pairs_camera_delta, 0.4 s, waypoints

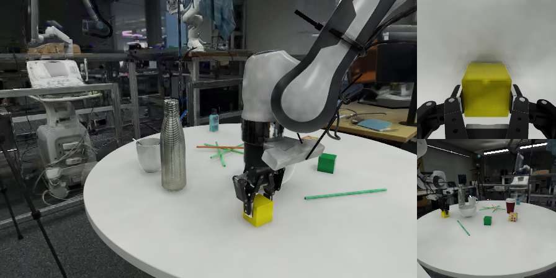R 114 160 636, 1 96 28, 85 -16 51, 51. Camera 363, 0 -96 -29

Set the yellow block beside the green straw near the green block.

position x=+1 y=-33 z=-10 grip=-41
